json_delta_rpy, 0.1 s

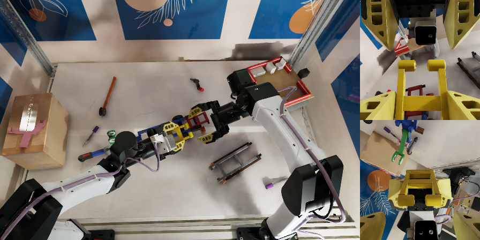R 303 -68 232, -12 85 -52, -84 -37 -40, 64. L 294 -15 198, 45 -88 -12, -83 -37 -41, 44. Camera -37 -10 905, 48 -1 -88, -2 -100 0

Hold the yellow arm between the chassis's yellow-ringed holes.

{"right": {"position": {"x": -0.1, "y": 2.3, "z": -1.2}}, "left": {"grip": 0.00}}
